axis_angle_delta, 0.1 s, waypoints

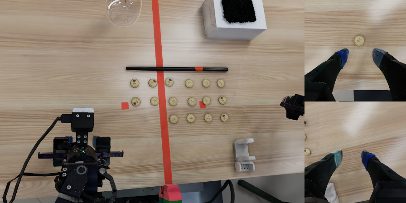R 275 -330 91, 48 -11 -87, -24 -97 0, 33. L 204 208 39, 41 -1 -91, -4 -100 -1, 45. Camera 151 201 701, 20 -24 -95, -6 -97 23

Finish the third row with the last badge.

right position: 0.0 0.0 0.0; rotation: 0.55 0.26 0.80 0.3; gripper: 3.3
left position: 0.1 0.0 -0.6; rotation: -0.74 -0.08 0.67 1.0; gripper: 4.6
